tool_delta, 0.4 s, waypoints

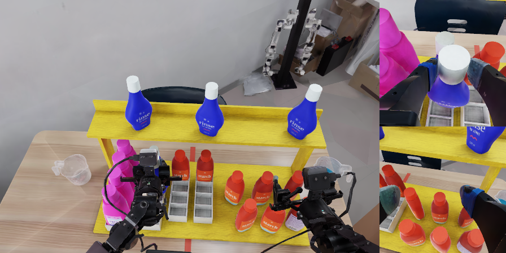R 243 615 370, -17 30 94, 98 0 18, 67. L -107 715 482, -1 37 93, 100 0 1, 32. Camera 940, 0 76 65, 100 0 0

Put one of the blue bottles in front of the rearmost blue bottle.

R500500500501500499499 L508493513508503497468
